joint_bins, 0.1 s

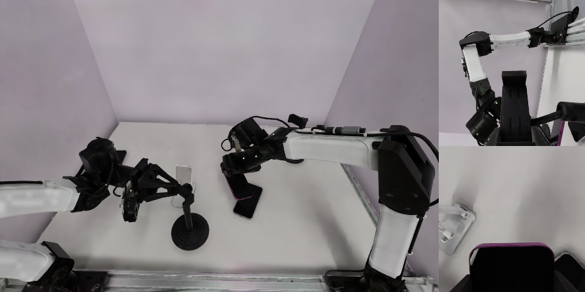R joints 48 107 82 -30 3 26, 330 -46 135, 41 38 -83, 40 -89 -21, 71. L joints -32 70 27 42 70 85, 153 116 252, -22 -97 -2, -10 4 -99, 26. Camera -171 3 672, 75 0 -66, 1 -100 2

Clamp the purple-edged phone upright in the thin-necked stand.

124 121 117 138 124 124 79 122 129 129 129 111 128 0
